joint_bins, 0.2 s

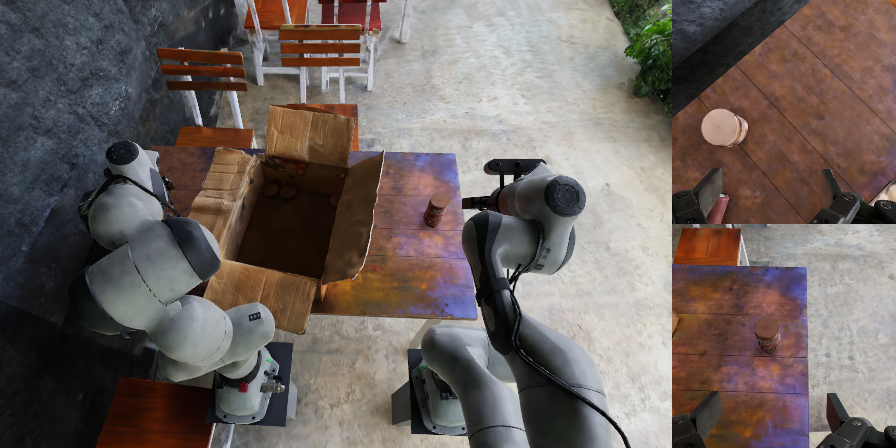R joints -5 -64 -5 -161 -1 126 -10, 356 -338 399, 50 -1 -87, 3 -100 3, 87. L joints 26 -8 9 -144 10 152 -21, 426 604 217, 20 22 -95, 74 -67 0, 83. Camera -188 20 1242, 49 2 -87, 5 -100 0

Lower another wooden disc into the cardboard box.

128 128 128 128 128 128 128 254 132 139 132 130 127 138 128 244
